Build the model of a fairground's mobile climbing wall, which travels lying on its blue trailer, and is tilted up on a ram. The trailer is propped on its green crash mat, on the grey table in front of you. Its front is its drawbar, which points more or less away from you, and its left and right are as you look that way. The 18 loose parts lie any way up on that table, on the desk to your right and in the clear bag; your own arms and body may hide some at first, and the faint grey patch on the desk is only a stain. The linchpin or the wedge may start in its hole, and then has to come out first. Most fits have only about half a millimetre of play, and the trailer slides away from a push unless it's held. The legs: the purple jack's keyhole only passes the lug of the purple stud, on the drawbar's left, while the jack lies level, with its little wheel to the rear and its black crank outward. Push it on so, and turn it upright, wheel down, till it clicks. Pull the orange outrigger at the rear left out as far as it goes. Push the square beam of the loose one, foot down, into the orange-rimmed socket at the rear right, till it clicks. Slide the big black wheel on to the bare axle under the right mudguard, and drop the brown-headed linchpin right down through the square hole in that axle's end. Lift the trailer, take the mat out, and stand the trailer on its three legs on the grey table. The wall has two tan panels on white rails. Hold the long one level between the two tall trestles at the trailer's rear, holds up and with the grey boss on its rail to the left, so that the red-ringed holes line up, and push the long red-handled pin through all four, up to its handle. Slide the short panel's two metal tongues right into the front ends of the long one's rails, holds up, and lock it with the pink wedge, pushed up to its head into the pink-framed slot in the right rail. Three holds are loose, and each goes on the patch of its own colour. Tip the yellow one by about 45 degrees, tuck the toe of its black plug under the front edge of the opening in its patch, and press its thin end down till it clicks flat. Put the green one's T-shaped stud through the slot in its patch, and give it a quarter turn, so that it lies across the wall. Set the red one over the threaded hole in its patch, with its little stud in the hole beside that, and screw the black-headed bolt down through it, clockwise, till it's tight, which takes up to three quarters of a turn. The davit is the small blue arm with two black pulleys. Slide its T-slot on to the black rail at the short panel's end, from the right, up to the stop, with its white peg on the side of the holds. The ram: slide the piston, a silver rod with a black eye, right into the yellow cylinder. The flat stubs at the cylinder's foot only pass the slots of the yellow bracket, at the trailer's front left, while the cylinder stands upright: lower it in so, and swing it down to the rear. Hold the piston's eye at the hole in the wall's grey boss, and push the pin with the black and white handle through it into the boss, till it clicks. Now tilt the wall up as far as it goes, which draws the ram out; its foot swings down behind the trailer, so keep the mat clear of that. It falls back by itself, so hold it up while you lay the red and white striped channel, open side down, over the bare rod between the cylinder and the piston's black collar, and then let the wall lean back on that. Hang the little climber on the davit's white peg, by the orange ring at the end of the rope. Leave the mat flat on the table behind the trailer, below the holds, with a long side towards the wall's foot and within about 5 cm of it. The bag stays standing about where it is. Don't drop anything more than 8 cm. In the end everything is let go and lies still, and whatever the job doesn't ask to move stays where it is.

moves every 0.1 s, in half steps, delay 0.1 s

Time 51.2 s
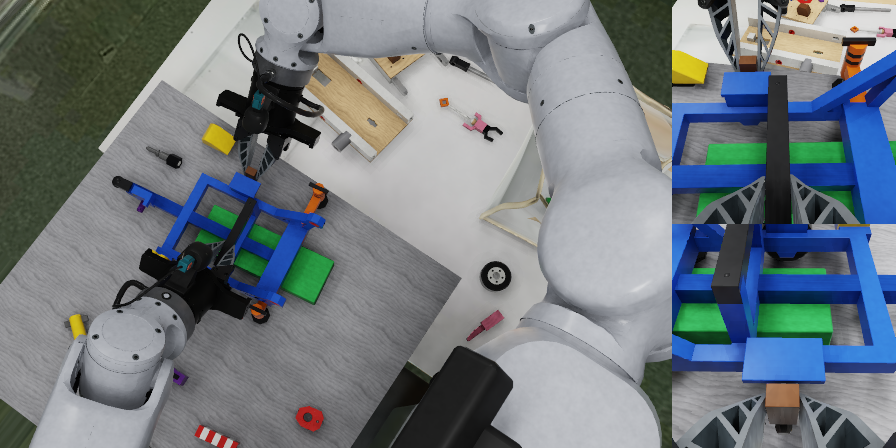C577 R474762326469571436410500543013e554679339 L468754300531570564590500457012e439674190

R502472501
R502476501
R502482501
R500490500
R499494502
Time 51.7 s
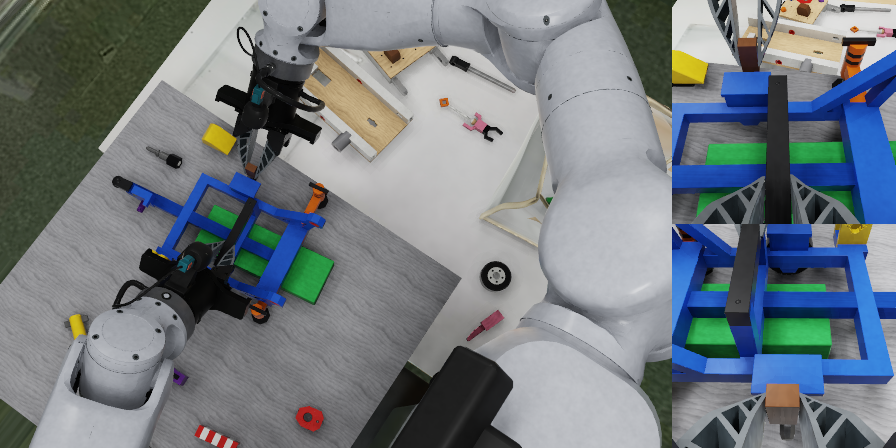C577 R474758326470571436410500543013e556677340 L468754300531570564590500457012e439674190

R499494502
R498496503
R496496502
R497496500
R497496498
R497496498
R497496500
R497496500
hold
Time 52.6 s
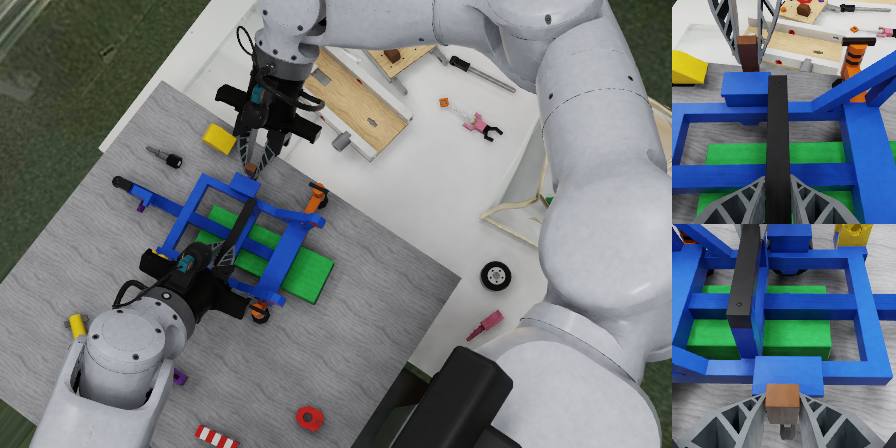C577 R474757326470571436410500543013e557676340 L468754300531570564590500457012e439674190

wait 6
R517508507511496498490
R532514513522494496490
R556522521535488496490
R573528526544484494490
R585532529550484492490
R591534531555482493490
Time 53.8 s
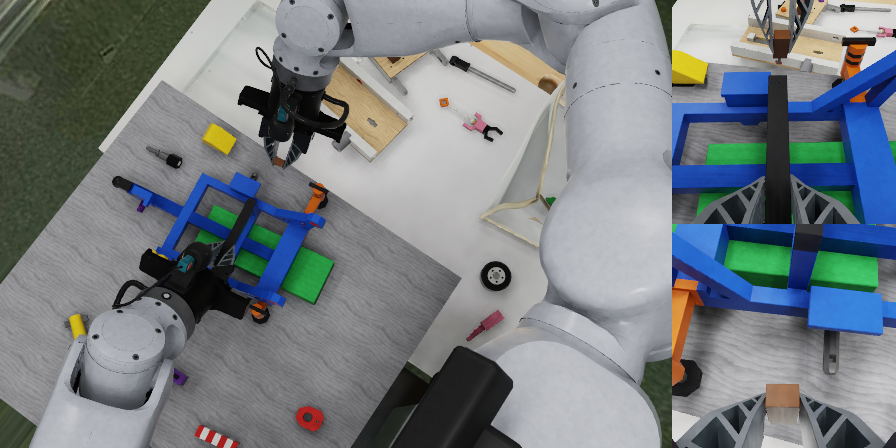C577 R488764333478590462406491532013e567670342 L468754300531570564590500457012e439674190

R593536528553482491490
R592540527551482490490
R596548525553482491490
R597554523553482491490
R601564521553482489490
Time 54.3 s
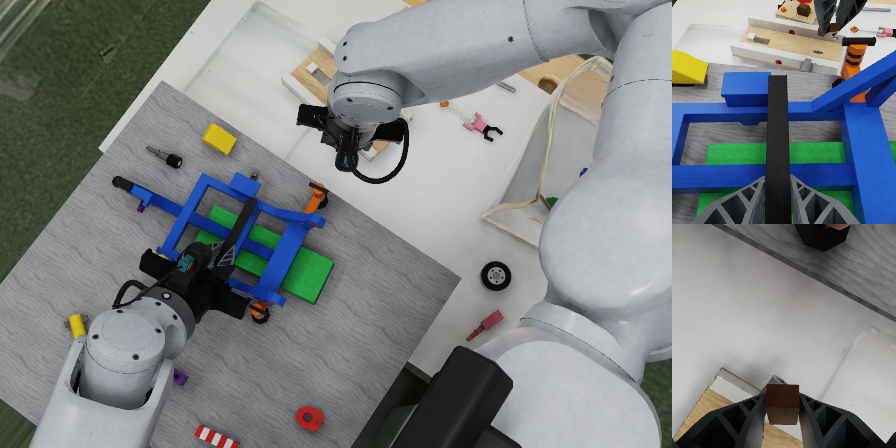C577 R507773342486599506402485512013e579666341 L468754300531570564590500457012e439674190

R599572520553482489490
R601580517553480489490
R598584512550480489490
R592580510545482488490
R581572507543484489490
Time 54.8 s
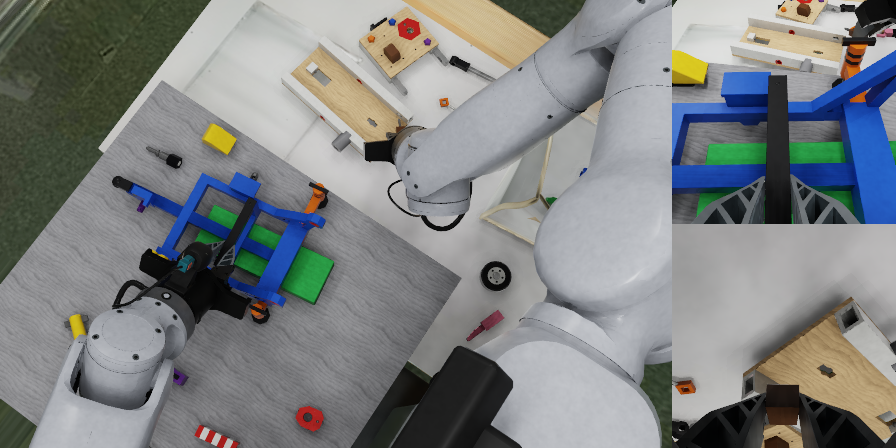C577 R530790352488584553401492490013e579673339 L468754300531570564590500457012e439674190

R562558503531488491490
R547548497522490494490
R522526496511494495490
R510514490e507514490
R498504496e511506495
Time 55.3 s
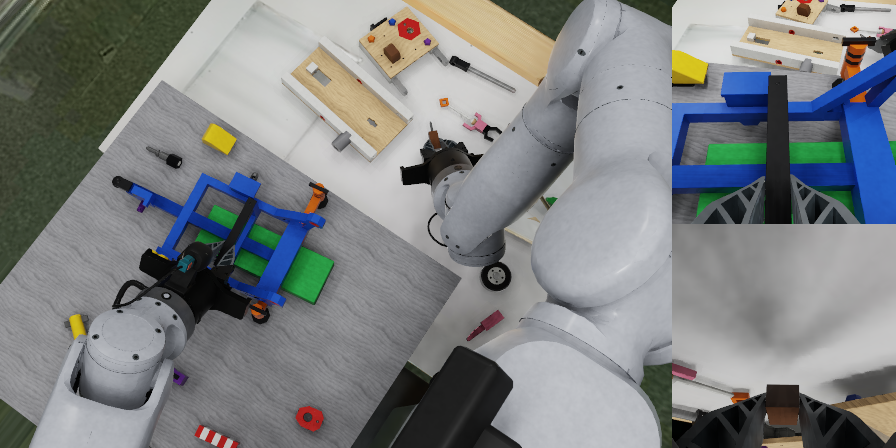C577 R541800354487571569402500481013e574684335 L468754300531570564590500457012e439674190

R508502499
R507502500
R504502498
R504502498
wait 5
R500506500
R500510500
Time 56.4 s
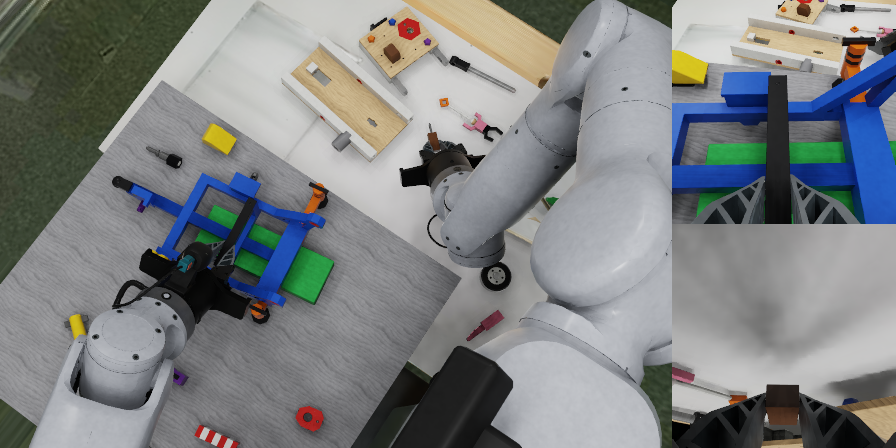C577 R542800354487571569402501481013e576685334 L468754300531570564590500457012e439674190

R498512496
R498512496
R498510496e517512487
R497508498e519512487
R510508497
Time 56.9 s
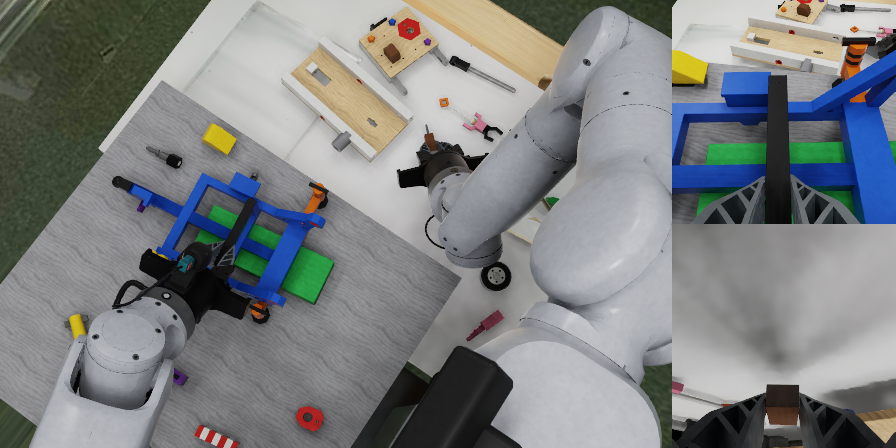C577 R541802354486571569402500480013e576687332 L468754300531570564590500457012e439674190

R507508500
R500506500
R497508498
R498508496e514510488
R498508496e515512486
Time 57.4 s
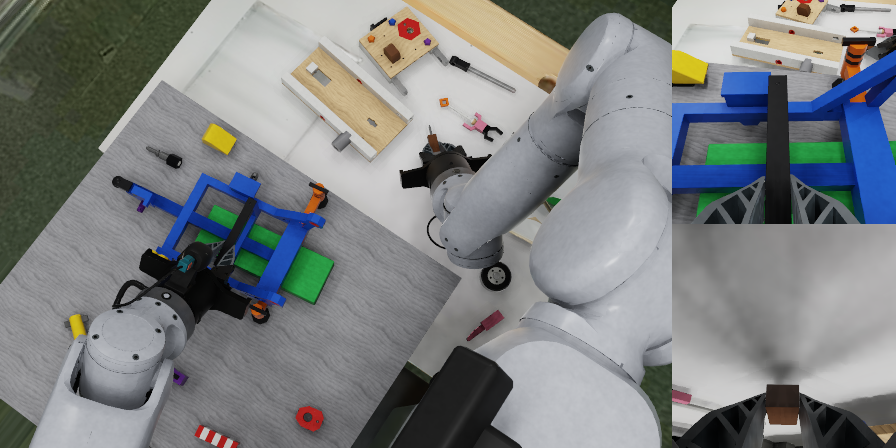C577 R542804354487571569402501481013e578688331 L468754300531570564590500457012e439674190

R506510495
R502508497
R497508498
R498508496
R498508496e511510488
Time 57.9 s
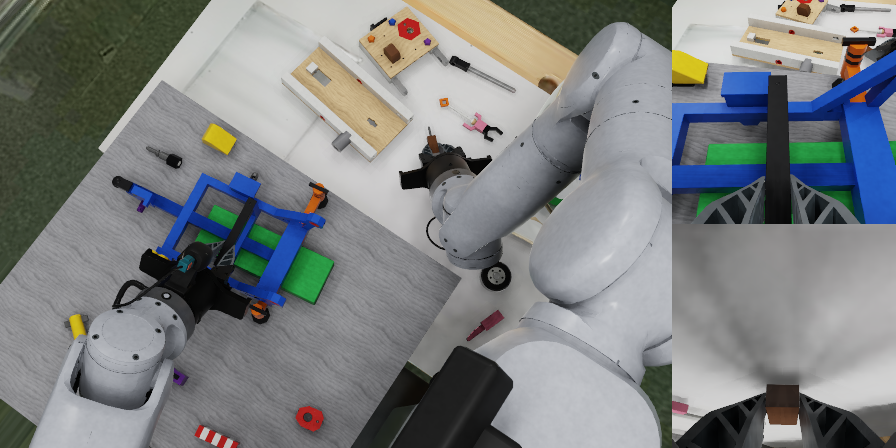C577 R542806354487571569402501481013e580690329 L468754300531570564590500457012e439674190

R498506496e514510488
R505504496
R504502495
R501502496
R501502496
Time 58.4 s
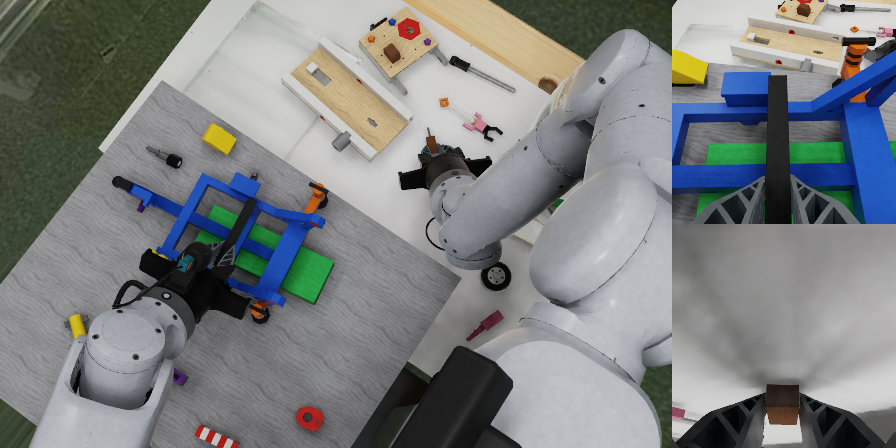C577 R542806354487571569402501481013e581691328 L468754300531570564590500457012e439674190

R501502496
R501502496
R501502496
R500502497
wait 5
R500502497500500500514
R500502497500500500512
R500502497500500500509
R506502499
R506502499
R506502499
R506502499
R506502499
R506502499
R506502499
R506502499
R506502499
R506502499
R506502499
R506502499
R506502499
R506502499
R506502499
R506502499
R508490489
R511480478
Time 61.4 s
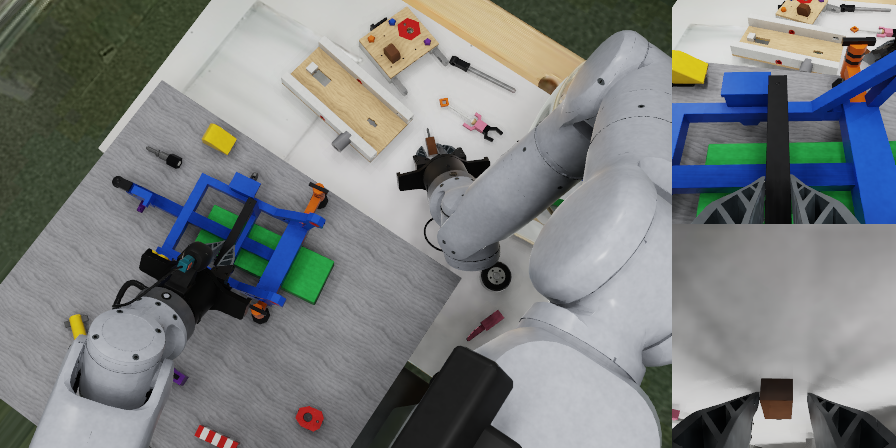C577 R541806353487571569402500481023e581691328 L468754300531570564590500457012e439674190

R503458472496506505500
R500442473493514510500
R486420482483532520500
R479406492474546528500e550430519
R467396501473552534500e553422516
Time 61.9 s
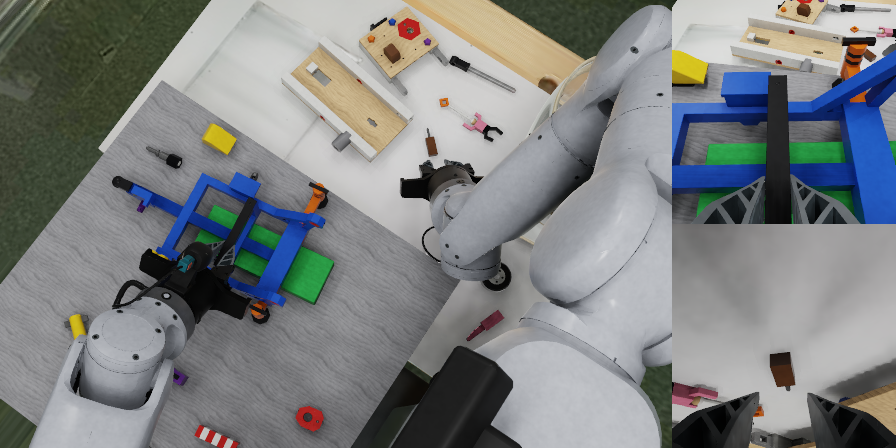C577 R541794344492578562400490499023e586682331 L468754300531570564590500457012e439674190

R480400498472552532500
R476400500475550531500
R474398501475552531500
R474398501473552530500
R476398502475550531500
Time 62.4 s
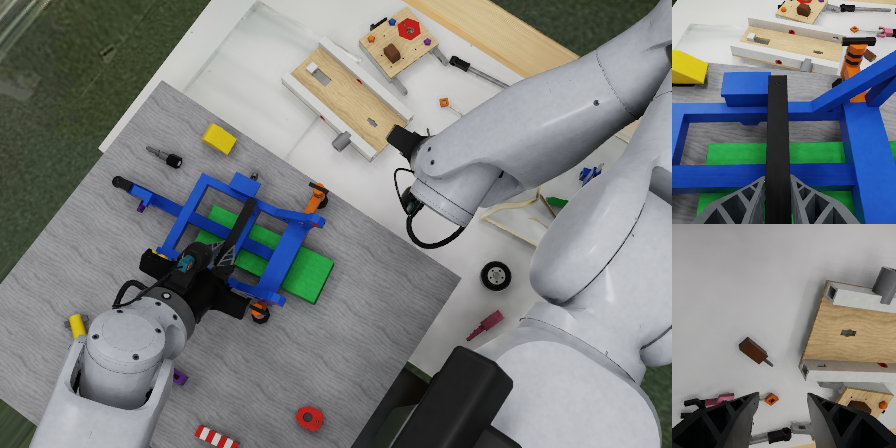C577 R534771339493591540419471551023e596662335 L468754300531570564590500457012e439674190

R476398502475550531500
R477392501472554532500e514372491
R472384504473558534500e518370476
R469380509473562534500e525376462
R473384510474560533500e531392446
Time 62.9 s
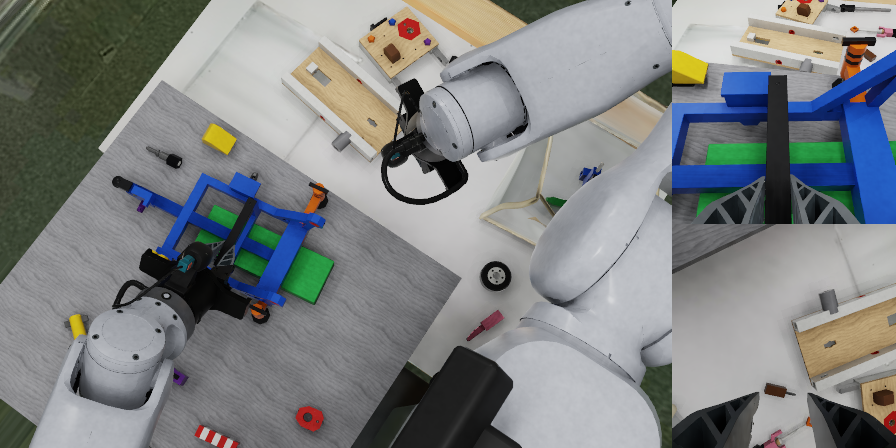C577 R527748334481597517460477589023e600637333 L468754300531570564590500457012e439674190

R475392511478554531500
R479406509480548528500
R480414508482542524500
R488434506487532518500
R491450506491524513500
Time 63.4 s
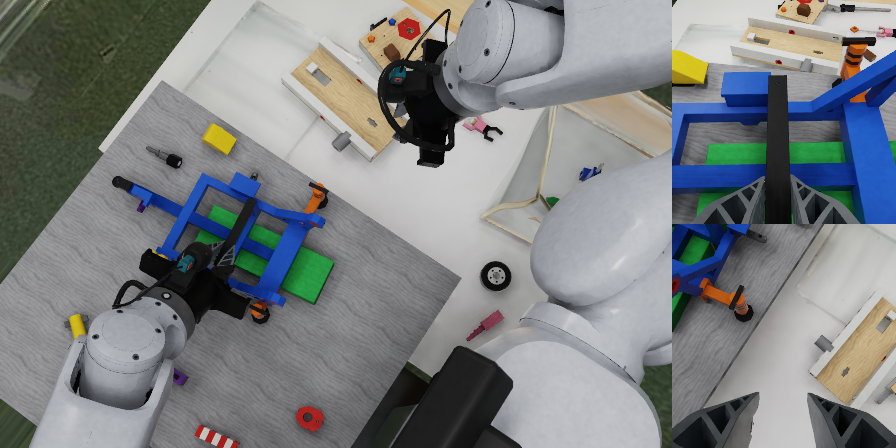C577 R521725332462592506508496600023e607619320 L468754300531570564590500457012e439674190

R496474505495512506500
R501490506
R504498505
R502498504
R502498504
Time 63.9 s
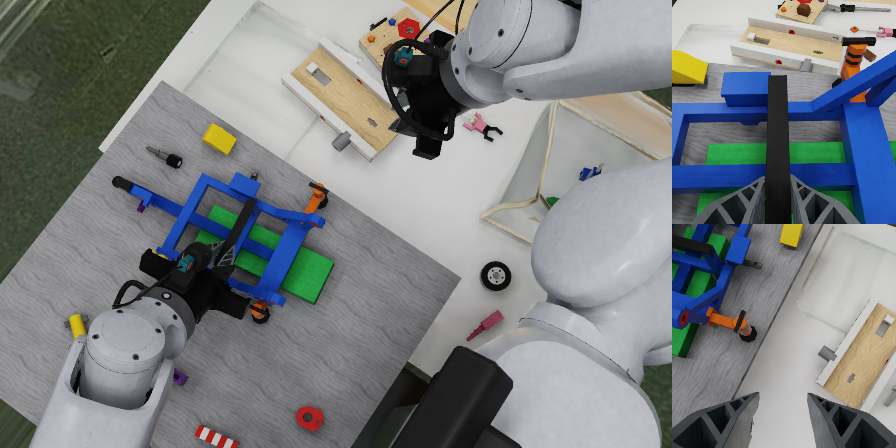C577 R520721333458591506516501599023e609617316 L468754300531570564590500457012e439674190

R502498504
R502498504
R502498504
R502498504
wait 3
R502488501500500500508
R502476501500500500509
R499456502502500501519
R499444502502500501515
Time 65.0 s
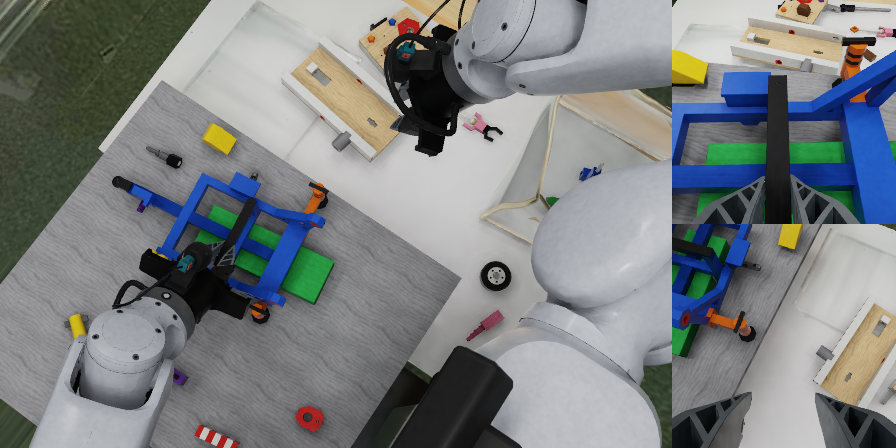C577 R520717333459591506516501599034e610615314 L468754300531570564590500457012e439674190

R499440504503500500522
R499442504503502500515
R498454503502500501515
R498464503502500501508
R499482504
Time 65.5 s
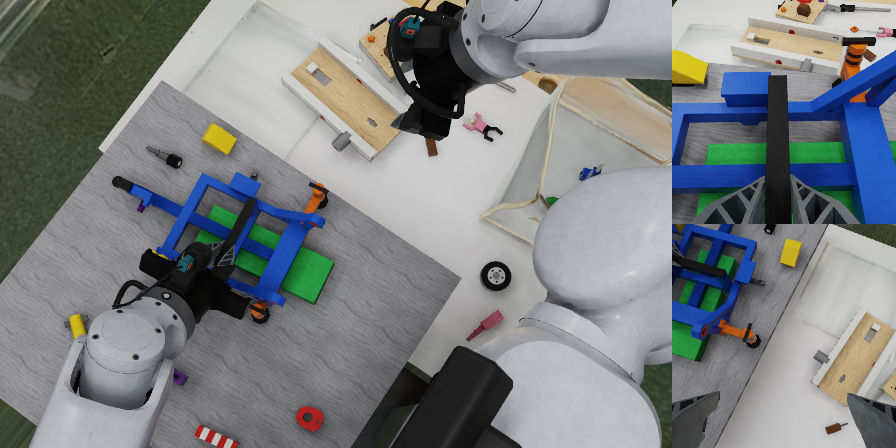C577 R520705333459591506516500599064e613611306 L468754300531570564590500457012e439674190

R500494503
hold
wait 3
Re500500500
R502502501e502502501
R504506501500498500500e502504501
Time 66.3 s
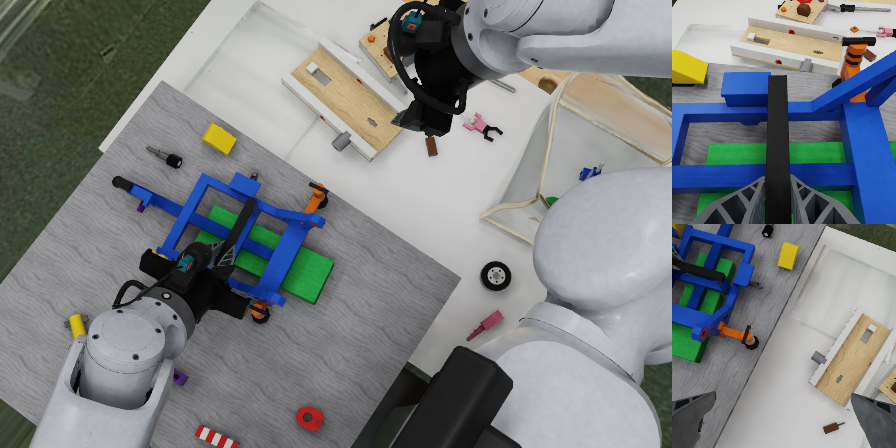C577 R520703333459591507516500599066e613611305 L468754300531570564590500457012e439674190

R509510501501496498500e504508501
R512514501e506510502
R513518499500496497500e506512505
R515522496501494496500e506514505
R520526497501494496500e508516506
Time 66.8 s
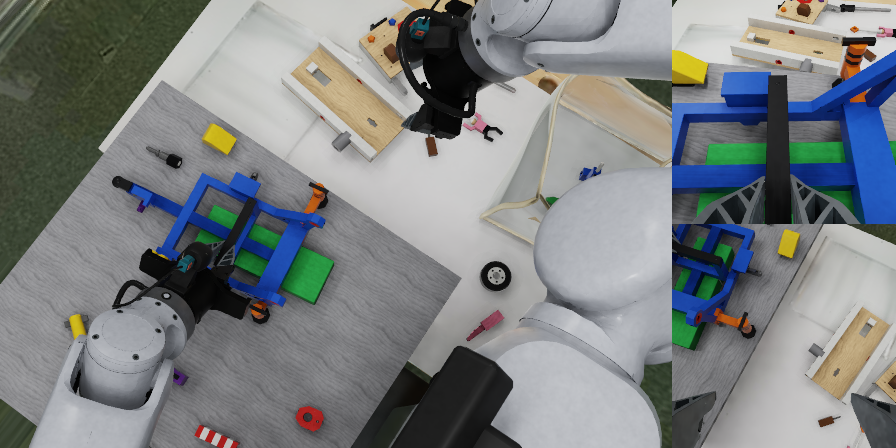C577 R524707334461592507512498599066e615613305 L468754300531570564590500457012e439674190

R521530495499494494500e509518504
R522532494499492494500e509522504
R525536493499490494500e511522505
R527538490499490494500e510524503
R527542487499490494500e511526505
